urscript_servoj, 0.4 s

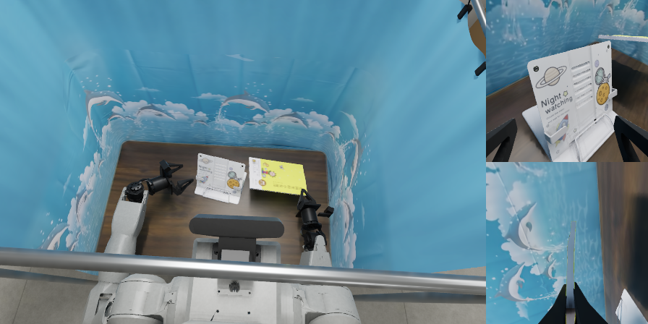R joints 34 -5 -6 127 -111 -5 -17, 433 -250 158, 97 11 -22, -23 20 -95, 5. L joints -16 32 7 -111 26 25 50, 486 240 174, 54 -79 -30, -78 -60 19, 89. Camera 22 -13 1310, 42 1 -91, 4 -100 1
servoj([0.6006, -0.0944, -0.1095, 2.2232, -1.9438, -0.0803, -0.2981]) # right
rq_move(242) # right
servoj([-0.2812, 0.5614, 0.1239, -1.9403, 0.4563, 0.4432, 0.8776]) # left
rq_move(2) # left

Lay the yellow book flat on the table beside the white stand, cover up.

servoj([0.6532, -0.0922, -0.1263, 2.2512, -2.0211, -0.0361, -0.3731]) # right
rq_move(255) # right
